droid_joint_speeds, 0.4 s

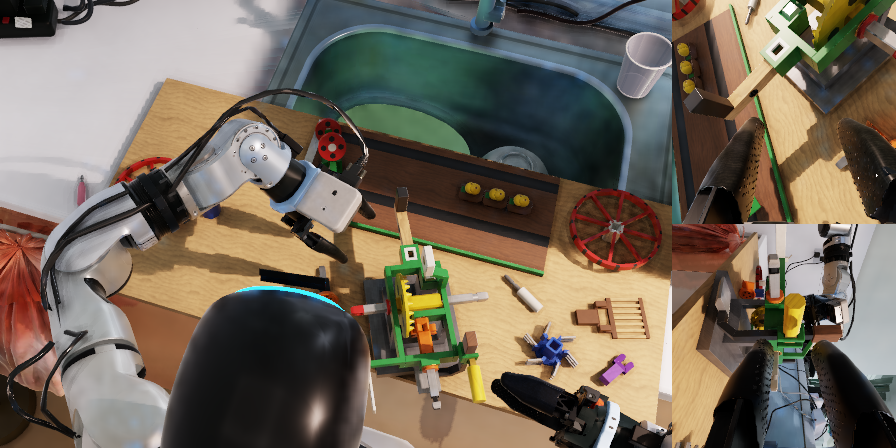R joints 14 -73 7 10 -92 -62 -83, 151 -191 104, 30 96 0, -2 1 100, 27. L joints -77 48 -65 11 -30 7 -66, 300 -5 109, -8 -68 -73, -87 41 -28, 49. Camera -90 -50 860, 47 8 -88, 16 -99 0

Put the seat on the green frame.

[0.00, 0.00, 0.00, 0.00, 0.00, 0.00, 0.00, 0.65, -0.34, -0.18, -0.35, -0.14, 0.58, -0.31, -0.39, 0.36]
